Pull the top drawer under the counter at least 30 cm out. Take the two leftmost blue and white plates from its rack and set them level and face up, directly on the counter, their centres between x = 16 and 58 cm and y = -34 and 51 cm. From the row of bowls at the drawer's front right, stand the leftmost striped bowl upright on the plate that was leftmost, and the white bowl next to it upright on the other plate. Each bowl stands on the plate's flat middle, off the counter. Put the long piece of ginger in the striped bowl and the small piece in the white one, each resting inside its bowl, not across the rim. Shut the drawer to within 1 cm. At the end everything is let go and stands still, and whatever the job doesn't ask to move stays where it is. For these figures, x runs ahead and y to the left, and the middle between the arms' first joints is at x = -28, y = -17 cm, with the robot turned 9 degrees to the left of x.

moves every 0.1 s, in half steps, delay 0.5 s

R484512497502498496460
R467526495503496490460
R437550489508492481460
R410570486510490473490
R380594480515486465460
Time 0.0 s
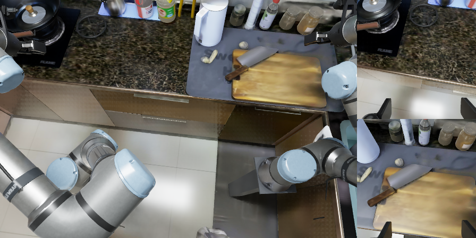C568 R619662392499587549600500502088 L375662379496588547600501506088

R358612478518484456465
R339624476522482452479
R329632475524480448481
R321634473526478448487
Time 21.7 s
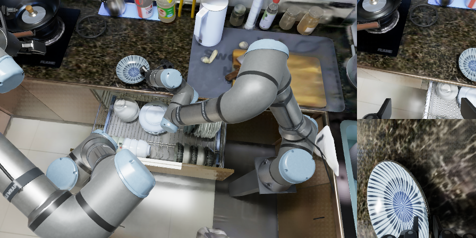C568 R454755413451574546553567449022 L375662379496588547600501506087

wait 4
R509486491
R519472482
R540458454499500494495
R560446431499500486495
R585452396495500470495
R605462370494500458490
R622472351493500446500
R631480340493500438500
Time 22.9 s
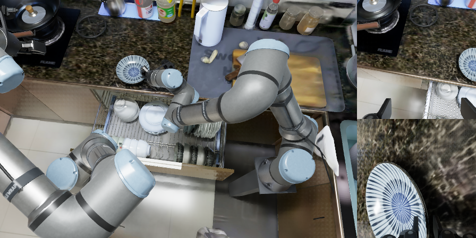C568 R456754412452574546554567449022 L375662379496588547600501506087

R639498339492500428500
R641512341491500420504
R638540356490500409505
R635560370489500401505
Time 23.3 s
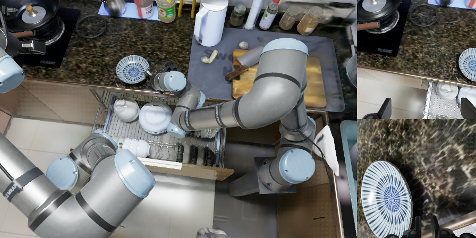C568 R466749400462581545562559448017 L375662379496588547600501506087

R623584393491500394505
R611598412491500392500
R595618436489500391500
R578630451489500391500
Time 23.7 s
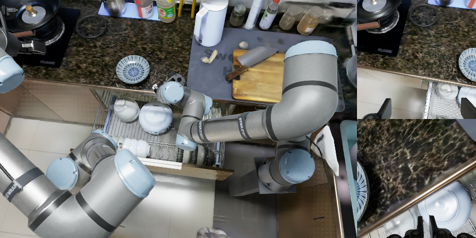C568 R482750380488590541576535446012 L375662379496588547600501506087

R554640471489500399500
R533646485490500405500
R512642499491500418500
R495638510492500430500
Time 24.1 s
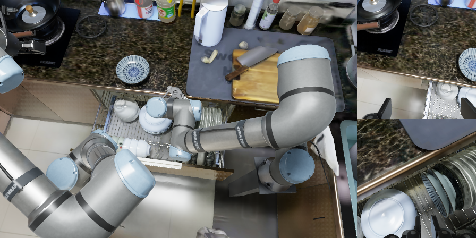C568 R496761368528589537583496445017 L375662379496588547600501506087

R487616513493500446500
R483596515494500458500
R487564513496500472500
R491540509498500482500
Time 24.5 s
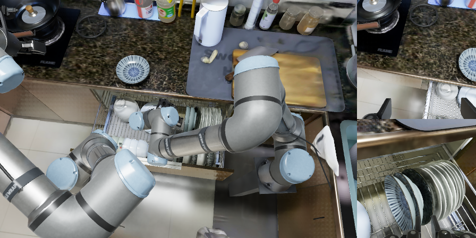C568 R502778364562571533574460446017 L375662379496588547600501506087

R494520505499500490500
R496510502
R498504502
hold
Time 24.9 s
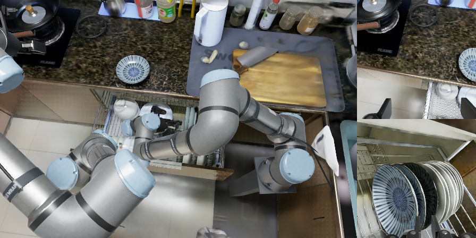C568 R501791366576556531563443447017 L375662379496588547600501506087

hold
hold
hold
R510506505
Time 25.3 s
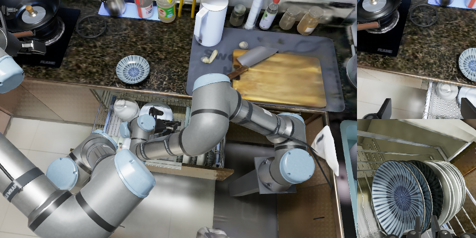C568 R501794366579553531561440448017 L375662379496588547600501506087

R523514510500502502500
R535522515
R544526516
R542526516
R540524517
R535522515
R531520513
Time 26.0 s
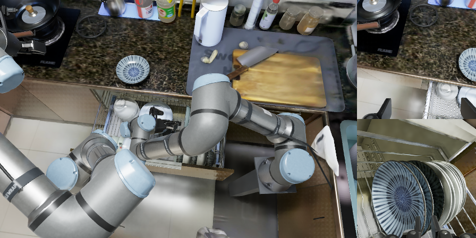C568 R502795367579553531561441447017 L375662379496588547600501506087

R523514508
R516510505
R510506503500500502483
R506502501500500502483
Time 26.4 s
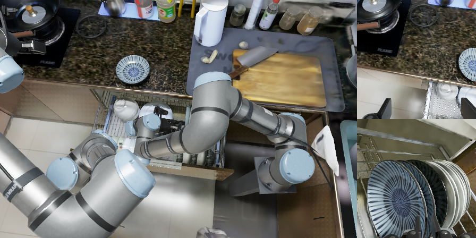C568 R507799369579553530561441447017 L375662379496588547600501506087

R502500502500500502483
hold
R500498500500500502492
R500498500500500502494
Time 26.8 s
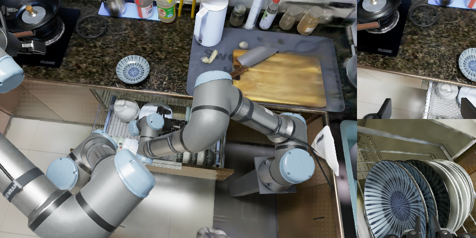C568 R510800370579554530561441447017 L375662379496588547600501506087

R500498500500500500494
R500498500500500500494
hold
R496484498
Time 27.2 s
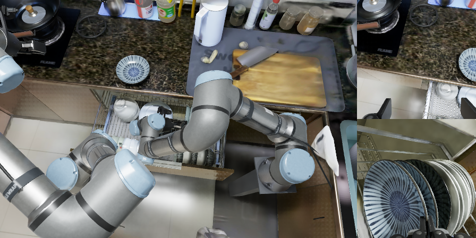C568 R510801371578554530561441447006 L375662379496588547600501506087

R494468497
R477452490
R460438483
R460420459501500512494
R466408435502500522494
R479400418505500530494
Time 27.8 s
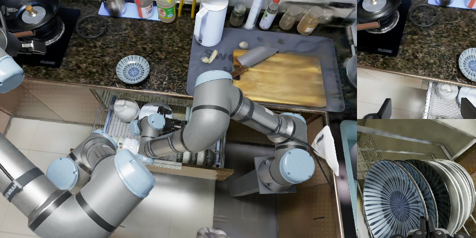C568 R510800371579554530561441447006 L375662379496588547600501506087

R492398404505500534494
R499412414505500532494
R504426425502500528494
R503450448502500520494
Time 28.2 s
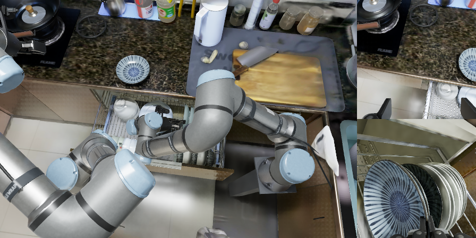C568 R506792368577555530562442447006 L375662379496588547600501506087

R503468466501500512494
R502482482501500508494
R501492490
R499496494
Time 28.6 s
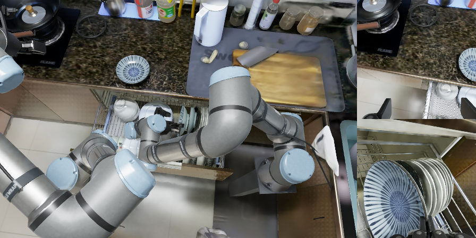C568 R505781357570564532569452446006 L375662379496588547600501506087

R500498496
hold
hold
hold
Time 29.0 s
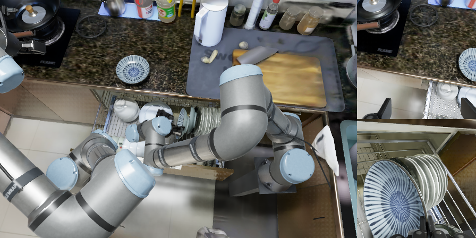C568 R506778354566568532571456446006 L375662379496588547600501506087

hold
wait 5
R506486499501500510494
R512472497502500522494
R519446492506500544494
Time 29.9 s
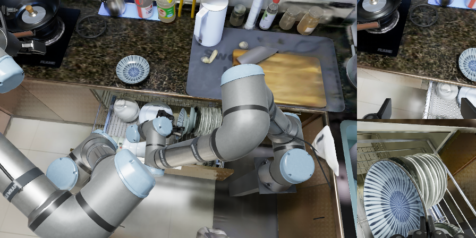C568 R505777353566568532572457446006 L375662379496588547600501506087

R527424488507500564494
R533406485511500581494
R537396485512500593494
R535390489513500601494
R532388493513500605494
R524384504513500607494
R517382515513500607494
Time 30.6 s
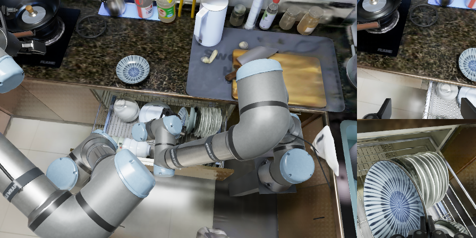C568 R508770352551579534579473445006 L375662379496588547600501506087

R504386548511500605494
R495390577511500603494
R480414620510500588494
R473436657510500573494
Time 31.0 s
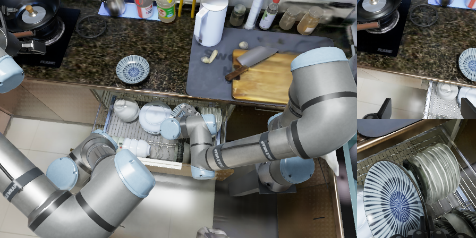C568 R512757351514591539582510444006 L375662379496588547600501506087

R466464686508500551494
R463488704507500536494
R460506716506500526494
R457516723504500518494
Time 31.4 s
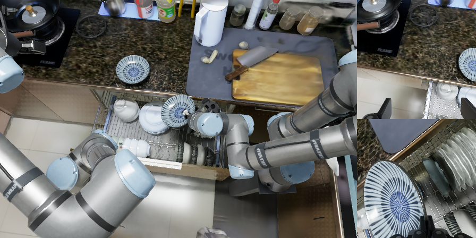C568 R511744357475587542570547446006 L375662379496588547600501506087

R461538704503500514494
R465556682503500512494
R477570632503500508494
R485580588
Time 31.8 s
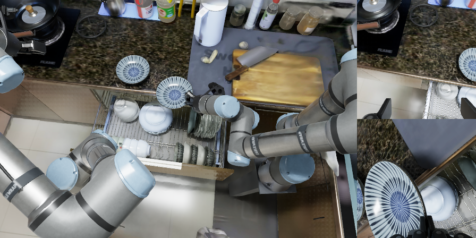C568 R507740378457579545558562447006 L375662379496588547600501506087

R492570551
R496560526
R497540514
R499526508
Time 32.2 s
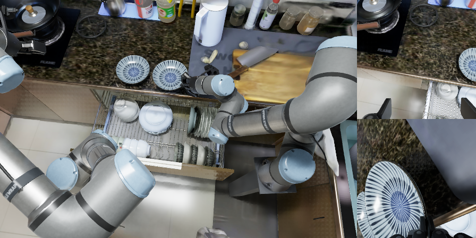C568 R502745401453576545554565447006 L375662379496588547600501506087

R498514504500500500516
R498508504500500500516
R500504502500500500516
R500502502500500500516
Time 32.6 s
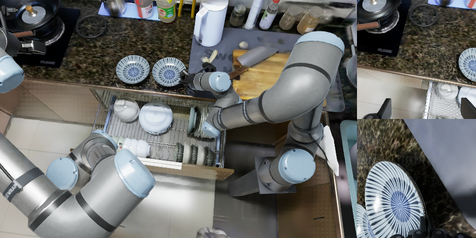C568 R501753407452575546554566448006 L375662379496588547600501506087

R500502502500500500511
hold
hold
hold
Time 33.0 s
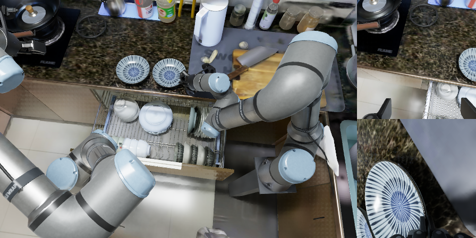C568 R501755407452575546554566448008 L375662379496588547600501506087

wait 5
R509486491
R519470482
R523458446495494488500
R524452412490490479500
R514460364478484460500
R505470329471478444500
R497488306464472429500
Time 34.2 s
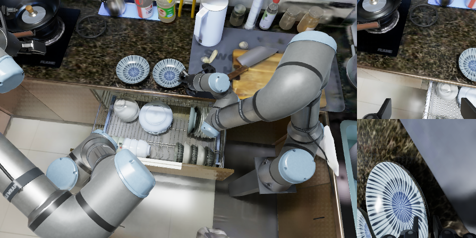C568 R502754408452575546554566448022 L375662379496588547600501506087

R494504292461468419500
R494526294456466413500
R495548298454464408500
R496574314454464406500
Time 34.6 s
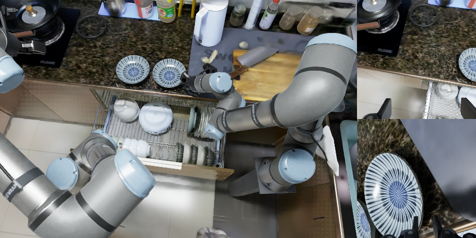C568 R503750399457580541561559447022 L375662379496588547600501506087

R497596330454462406500
R499620350454462408500
R499634368454464410500
R496646384456466411500
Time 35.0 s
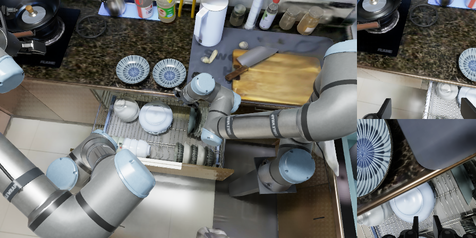C568 R502751372485597519584523450022 L375662379496588547600501506087

R495652396456466413500
R486652413459466415500
R480652425459466415500
R471644444461468421500
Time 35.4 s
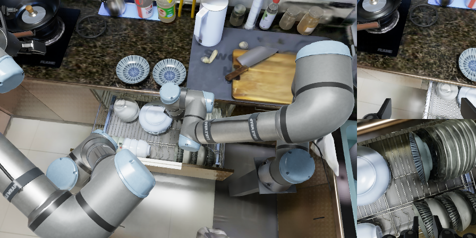C568 R501764352522598501591480464022 L375662379496588547600501506087

R464638459461470425500
R466616473468476436500
R468594481473480448500
R479564488483488463500
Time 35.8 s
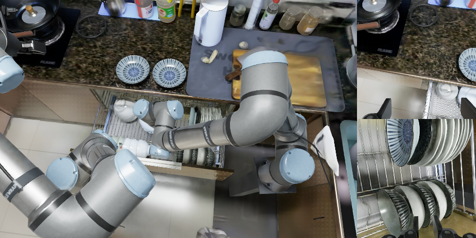C568 R500780342552585491583447481022 L375662379496588547600501506087

R487538493488492477500
R494520495495496488500
R498510496497498494500
R500504498
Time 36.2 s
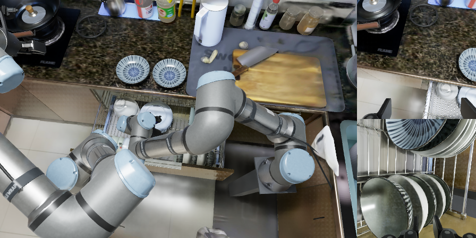C568 R496796336577563487564423500022 L375662379496588547600501506087

hold
hold
hold
hold
